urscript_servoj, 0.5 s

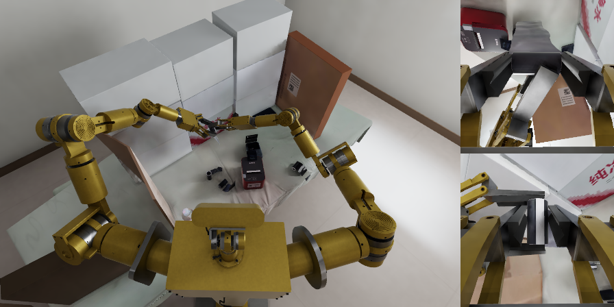R joints -25 77 59 -63 70 65 28, 589 94 347, 28 84 -46, 34 -54 -77, 27. L joints -60 76 89 -96 -37 -32 95, 580 101 337, 34 -56 -75, 92 34 16, 54. Camera -193 -15 1255, 56 2 -83, 2 -100 -1
servoj([-0.4350, 1.3494, 1.0323, -1.0982, 1.2177, 1.1296, 0.4851]) # right
rq_move(179) # right
servoj([-1.0462, 1.3337, 1.5577, -1.6812, -0.6390, -0.5522, 1.6565]) # left
rq_move(103) # left

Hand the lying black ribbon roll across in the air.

rq_move(121) # right
rq_move(124) # left
